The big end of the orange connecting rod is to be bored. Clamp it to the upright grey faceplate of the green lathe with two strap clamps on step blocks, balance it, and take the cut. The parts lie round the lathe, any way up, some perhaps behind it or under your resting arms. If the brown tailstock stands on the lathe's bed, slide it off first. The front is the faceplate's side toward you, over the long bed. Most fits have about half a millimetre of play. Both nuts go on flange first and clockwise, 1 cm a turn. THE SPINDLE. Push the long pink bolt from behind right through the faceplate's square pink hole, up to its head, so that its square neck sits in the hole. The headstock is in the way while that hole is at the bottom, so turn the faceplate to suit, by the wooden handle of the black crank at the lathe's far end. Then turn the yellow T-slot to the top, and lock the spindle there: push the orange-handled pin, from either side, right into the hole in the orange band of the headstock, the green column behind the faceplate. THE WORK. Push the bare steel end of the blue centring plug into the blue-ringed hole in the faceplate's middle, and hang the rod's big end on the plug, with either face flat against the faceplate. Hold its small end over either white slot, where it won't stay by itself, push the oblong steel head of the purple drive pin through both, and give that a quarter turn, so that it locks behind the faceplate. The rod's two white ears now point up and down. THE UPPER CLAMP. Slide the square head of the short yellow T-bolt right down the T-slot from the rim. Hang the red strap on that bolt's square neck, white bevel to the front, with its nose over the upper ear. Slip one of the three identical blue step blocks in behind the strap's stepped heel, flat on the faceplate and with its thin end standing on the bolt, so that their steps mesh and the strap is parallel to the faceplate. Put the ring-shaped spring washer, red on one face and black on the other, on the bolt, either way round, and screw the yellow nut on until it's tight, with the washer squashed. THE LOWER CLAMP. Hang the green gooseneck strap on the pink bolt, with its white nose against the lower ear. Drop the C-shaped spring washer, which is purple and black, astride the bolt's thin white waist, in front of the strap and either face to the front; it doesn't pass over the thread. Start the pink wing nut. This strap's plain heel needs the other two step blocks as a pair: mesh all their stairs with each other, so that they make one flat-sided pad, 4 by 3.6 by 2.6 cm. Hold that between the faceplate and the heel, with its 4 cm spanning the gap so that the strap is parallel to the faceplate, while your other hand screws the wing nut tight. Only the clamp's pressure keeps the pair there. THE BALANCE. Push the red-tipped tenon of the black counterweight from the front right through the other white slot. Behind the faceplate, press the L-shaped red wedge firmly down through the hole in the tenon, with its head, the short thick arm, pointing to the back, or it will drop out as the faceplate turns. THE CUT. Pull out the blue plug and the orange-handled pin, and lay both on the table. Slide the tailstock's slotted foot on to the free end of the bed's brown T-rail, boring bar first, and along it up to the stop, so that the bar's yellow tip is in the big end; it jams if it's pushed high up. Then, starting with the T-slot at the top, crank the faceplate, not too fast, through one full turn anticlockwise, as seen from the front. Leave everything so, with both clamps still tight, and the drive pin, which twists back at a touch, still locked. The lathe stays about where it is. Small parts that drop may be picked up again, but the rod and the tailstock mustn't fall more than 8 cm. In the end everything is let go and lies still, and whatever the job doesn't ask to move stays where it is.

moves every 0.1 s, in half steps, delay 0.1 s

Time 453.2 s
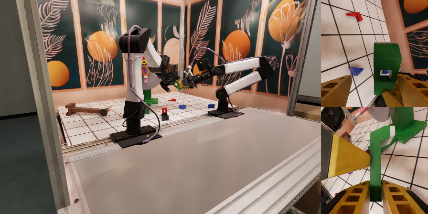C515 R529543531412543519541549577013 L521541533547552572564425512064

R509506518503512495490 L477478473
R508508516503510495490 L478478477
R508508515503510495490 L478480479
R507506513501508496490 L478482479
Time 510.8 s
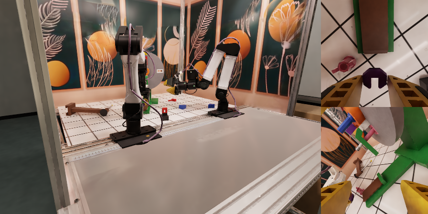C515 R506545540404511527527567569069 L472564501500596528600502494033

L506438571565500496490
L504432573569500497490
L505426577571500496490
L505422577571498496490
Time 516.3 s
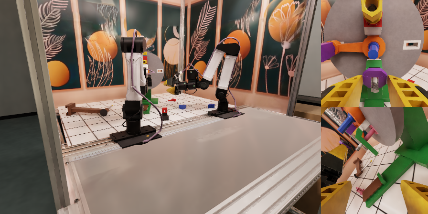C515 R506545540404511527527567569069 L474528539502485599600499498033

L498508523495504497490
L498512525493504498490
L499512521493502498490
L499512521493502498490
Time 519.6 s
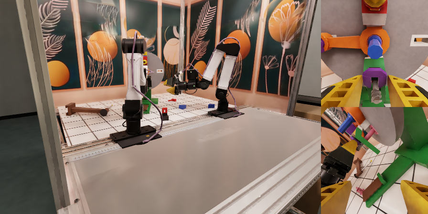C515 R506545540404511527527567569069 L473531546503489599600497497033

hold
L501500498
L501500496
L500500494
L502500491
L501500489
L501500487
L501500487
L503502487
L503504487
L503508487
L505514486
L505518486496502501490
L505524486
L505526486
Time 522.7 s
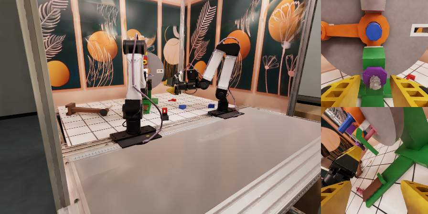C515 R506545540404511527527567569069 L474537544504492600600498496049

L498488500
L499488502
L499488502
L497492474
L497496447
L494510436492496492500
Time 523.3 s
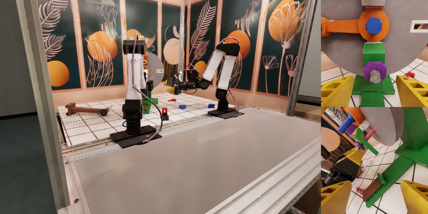C515 R506545540404511527527567569069 L474539542504493600600498496058

L493508442485492483500
L491506463480486472495
L490528476470482464495
L486550485459478461495
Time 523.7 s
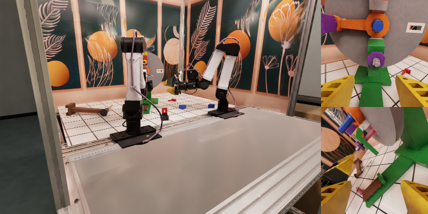C515 R506545540404511527527567569069 L473537534500496600600490500055

L484562486454474458500
L482560486454472458500
L482552486457468460500
L480542487461466460500
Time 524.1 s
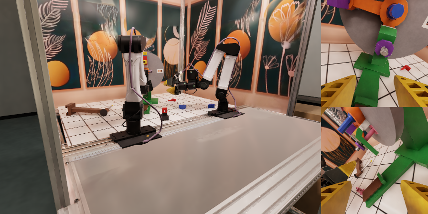C515 R506545540404511527527567569069 L472543532491514599595472513052

L479534483463464462500
L478532479464464464500
L479530474464466466500
L481526474468470471500
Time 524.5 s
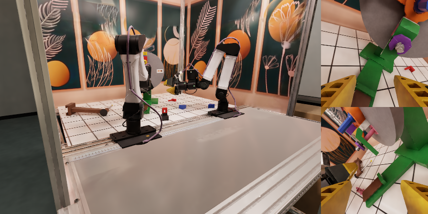C515 R506545540404511527527567569069 L470546530480530593586459531052

L483524473471472474500
L485520475474476480500
L488516476477478481500
L488510478480480485500
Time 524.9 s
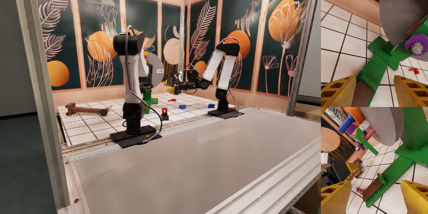C515 R506545540404511527527567569069 L468549528474543587575453546052

L488504478481482484500
L488502478482482486500
L486500477482480486500
L486502477481480484500
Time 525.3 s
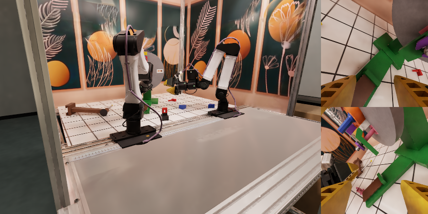C515 R506545540404511527527567569069 L467550527472552580567451556052

L486502477481482484500
L485504475481482484500
L487504474480482485500
L487506474480482485500
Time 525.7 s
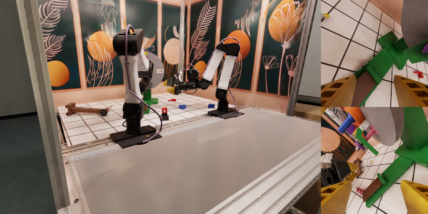C515 R506545540404511527527567569069 L467551525471558576560449562052

L487506474480482485500
L485512473478482485500
L482516471476484486500
L484518471475484484500
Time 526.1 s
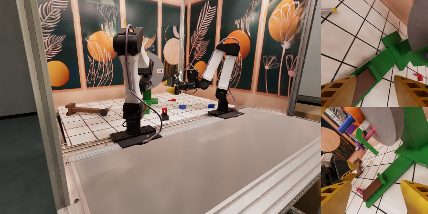C515 R506545540404511527527567569069 L466550524470564571551448569052

L486522469473484484500
L485526467470482481500
L485530465468480479500
L484530461465478478500
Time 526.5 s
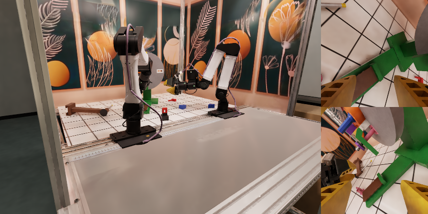C515 R506545540404511527527567569069 L464550523470570565542449575052

L485530456463478476500
L483532449460474473500
L481532441455470470500
L481532433452466467500
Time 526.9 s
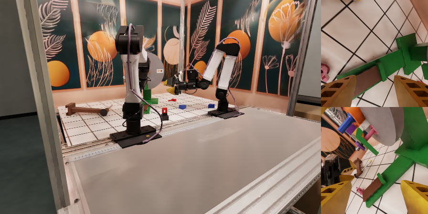C515 R506545540404511527527567569069 L462552521472580554528453584052

L484532428452466465500
L486530423450464465500
L487530419450464465500
L491526418450464465500
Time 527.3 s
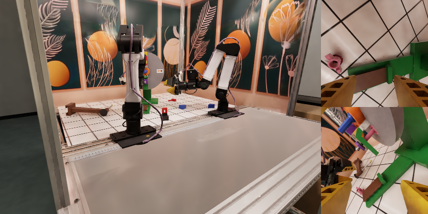C515 R506545540404511527527567569069 L459554517478590538507463593052

L494524413450464465500
L496522412449462463500
L500522413452464465500
L505518422458472472500
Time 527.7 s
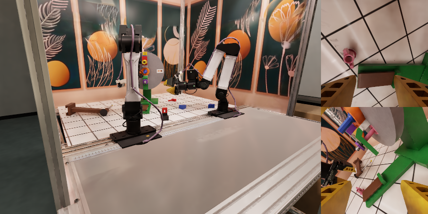C515 R506545540404511527527567569069 L456556512487597522486476596052

L509520432463480476500
L511518439468484481500
L508520444471486483500
L507520447471486485500
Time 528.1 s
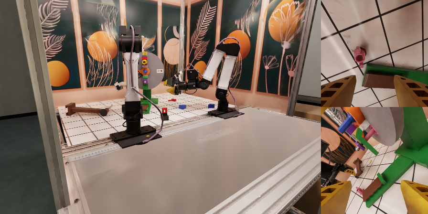C515 R506545540404511527527567569069 L456559508494599514475485596052

L506522445469486485500
L506524443469486485500
L508520442470490487500
L508514444472492489500
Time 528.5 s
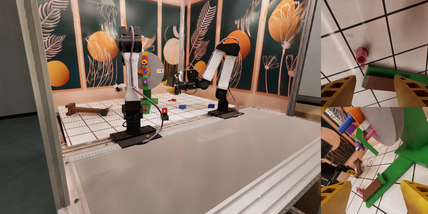C515 R506545540404511527527567569069 L455561507497599511470489595052

L509512446473494490500
L509512446473494490500
L509512446473494492500
L509510446473496492500
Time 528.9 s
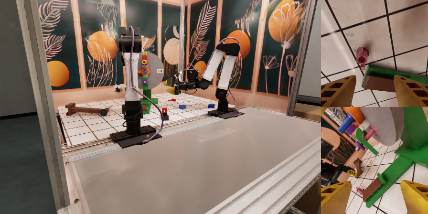C515 R506545540404511527527567569069 L455561507498599510469490595052

L507508449475496492500
L507506455480498493500
L505502464484498496500
L506500474489500497500
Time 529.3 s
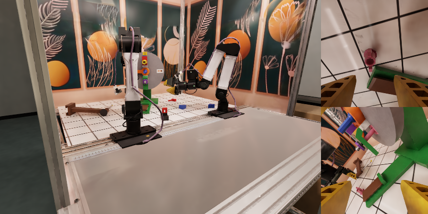C515 R506545540404511527527567569069 L456562503501600503467497594052

L504500483491500498500
L503500489
L501500496
hold
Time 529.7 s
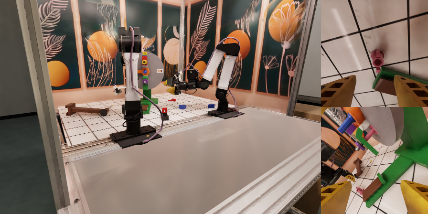C515 R506545540404511527527567569069 L456562500502600499467502594052

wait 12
L499504504
L497510505
L498516507
L498520507502498501500
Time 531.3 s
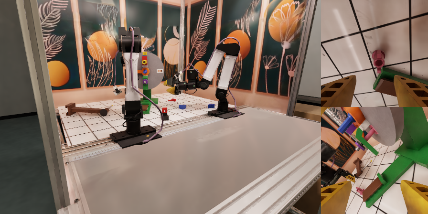C515 R506545540404511527527567569069 L456563500502600498467503594052

L496522509
L496526507
L495528505
L495528505
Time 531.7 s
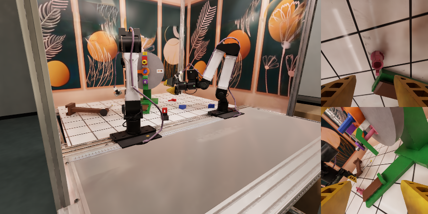C515 R506545540404511527527567569069 L456565501502600498466503594052

L495528505505498503500
L496528507
L493528506
L494526508
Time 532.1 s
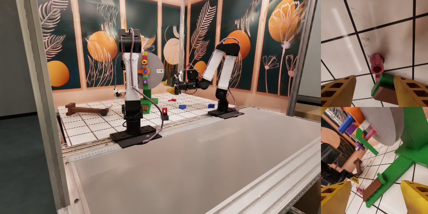C515 R506545540404511527527567569069 L456568501502600498466502594052

L494522508
L493524506
L495526503
L494528501
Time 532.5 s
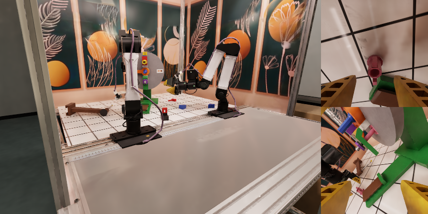C515 R506545540404511527527567569069 L456570502502600499466502594052

L494528501
L494526501
L494526501
L494526501
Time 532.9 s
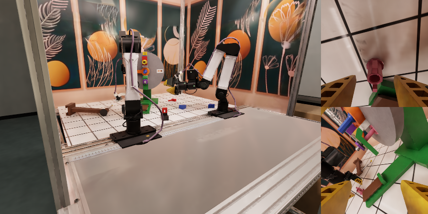C515 R506545540404511527527567569069 L456573502502600499466502594052

L494528501
L494528501
L494522501
L495516503
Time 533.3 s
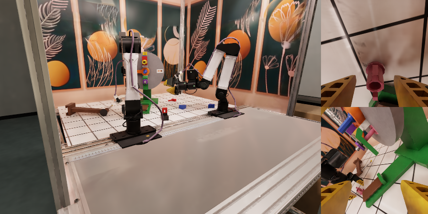C515 R506545540404511527527567569069 L456576502502600499466502594052

L494510501
L494510500
L496510499
L496510499
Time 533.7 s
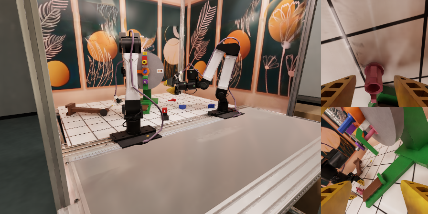C515 R506545540404511527527567569069 L456577502502600499466501594052

L496508499
L496504499
L496502499
L496500499
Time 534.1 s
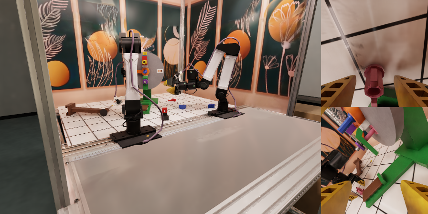C515 R506545540404511527527567569069 L456578502502600500466501594052

L496500499
hold
hold
hold
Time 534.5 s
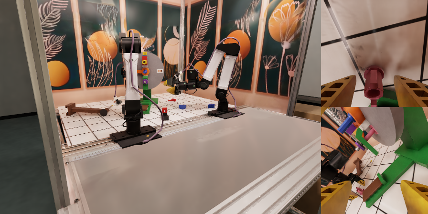C515 R506545540404511527527567569069 L456578502501600500465500594052

L500500500500498500460
L500500500500498500460
L500500500500498500479
L500500500500500500491
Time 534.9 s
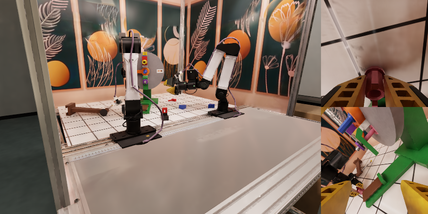C515 R506545540404511527527567569069 L455578502501600500465500594022

L500498500500500500491
L500498500500500500491
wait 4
L505470503502502500490
L507440504504502501490
L515418517519506503490
L522402531536510505490
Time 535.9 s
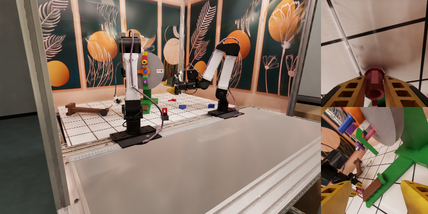C515 R506545540404511527527567569069 L455576502501600500465500594022

L524410537547512507490
L528430538551514507490
L529454540553514507490
L529460550558514508490
